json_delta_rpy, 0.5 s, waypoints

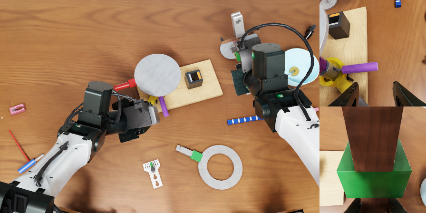R 410 -183 155, 71 2 -70, 24 -95 21, 19. L 287 65 100, 32 -73 -60, -95 -24 -22, 33. Camera 35 35 898, 33 1 -94, 1 -100 0

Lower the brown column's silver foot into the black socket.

{"right": {"position": {"x": 10.6, "y": 102.9, "z": 46.3}, "rotation": {"roll": 18.1, "pitch": -26.4, "yaw": 0.2}, "grip": 0.00}, "left": {"position": {"x": -11.3, "y": -12.1, "z": -4.3}, "rotation": {"roll": -1.2, "pitch": -0.1, "yaw": -4.4}, "grip": 0.34}}
